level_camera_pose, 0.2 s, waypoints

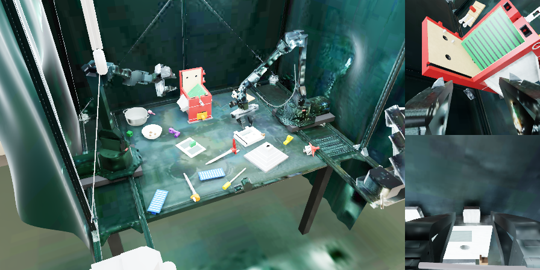R 235 917 1234, 14 97 -22, 84 0 55, 40. L -143 727 1342, 76 43 49, 11 66 -75, 55. Camera 936, 0 62 78, 100 0 0
R559729558514597478584500555040 L464682586576543549511566425055

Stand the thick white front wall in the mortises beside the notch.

R559729559515597479583499556036 L464682585576543549512565425055
